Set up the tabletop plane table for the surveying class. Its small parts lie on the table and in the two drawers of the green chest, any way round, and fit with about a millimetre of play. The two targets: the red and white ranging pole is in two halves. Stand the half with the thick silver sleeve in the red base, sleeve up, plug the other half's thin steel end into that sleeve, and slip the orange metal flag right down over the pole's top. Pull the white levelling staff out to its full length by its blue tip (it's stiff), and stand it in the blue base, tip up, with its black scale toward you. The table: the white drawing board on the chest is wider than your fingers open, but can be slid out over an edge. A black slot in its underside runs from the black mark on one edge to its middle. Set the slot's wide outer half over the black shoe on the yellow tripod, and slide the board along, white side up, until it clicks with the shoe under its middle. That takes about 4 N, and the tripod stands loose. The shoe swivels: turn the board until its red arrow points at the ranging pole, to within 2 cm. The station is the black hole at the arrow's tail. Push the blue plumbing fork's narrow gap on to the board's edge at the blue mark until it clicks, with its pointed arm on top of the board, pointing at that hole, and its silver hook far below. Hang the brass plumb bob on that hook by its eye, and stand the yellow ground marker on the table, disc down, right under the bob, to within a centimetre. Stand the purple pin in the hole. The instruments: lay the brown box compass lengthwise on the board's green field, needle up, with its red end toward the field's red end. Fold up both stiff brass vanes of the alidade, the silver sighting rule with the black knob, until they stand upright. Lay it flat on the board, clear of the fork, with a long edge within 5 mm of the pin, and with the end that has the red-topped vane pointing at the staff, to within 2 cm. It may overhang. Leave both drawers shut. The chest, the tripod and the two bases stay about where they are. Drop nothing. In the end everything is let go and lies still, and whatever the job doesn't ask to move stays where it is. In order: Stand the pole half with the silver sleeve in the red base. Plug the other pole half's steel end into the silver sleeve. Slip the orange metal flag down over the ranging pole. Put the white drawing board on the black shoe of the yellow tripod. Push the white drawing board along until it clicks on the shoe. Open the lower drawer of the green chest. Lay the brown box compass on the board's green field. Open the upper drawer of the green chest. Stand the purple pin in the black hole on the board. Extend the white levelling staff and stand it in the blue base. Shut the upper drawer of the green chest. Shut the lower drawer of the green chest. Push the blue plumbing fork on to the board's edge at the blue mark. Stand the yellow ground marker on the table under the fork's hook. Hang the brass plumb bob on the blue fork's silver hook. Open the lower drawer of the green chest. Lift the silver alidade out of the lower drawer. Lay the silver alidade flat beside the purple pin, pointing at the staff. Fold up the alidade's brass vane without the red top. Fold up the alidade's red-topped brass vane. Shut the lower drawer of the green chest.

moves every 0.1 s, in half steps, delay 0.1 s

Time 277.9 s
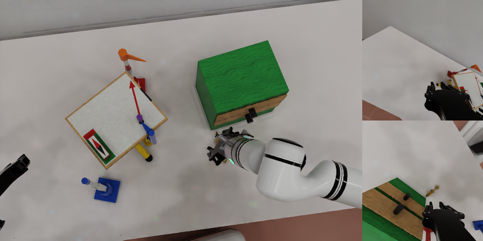C575 R522718298478594527439509421028e589646259 L424678279496585553582473550027e397604191

R510508499490536501500
R508508501492536501500
R510510503494536501500e482502502
R508512501494536501500e483500506
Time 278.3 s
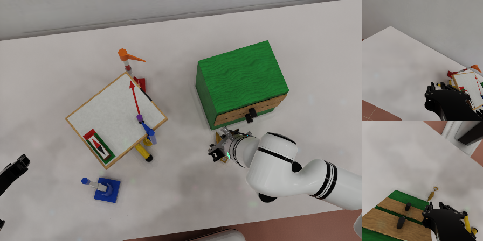C575 R524719298485595527419503441028e584648257 L424678279496585553582473550027e397604191

R510510503494536499500
R508510503494536499500
R506510503494536501500
R506510501494530501500e489496511
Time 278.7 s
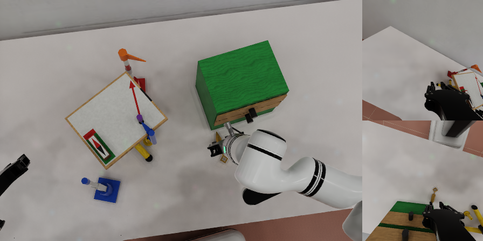C575 R526721299491596526406501465028e581649258 L424678279496585553582473550027e397604191

R506508501496524500500e496490518
R506502503500510500500
hold
hold
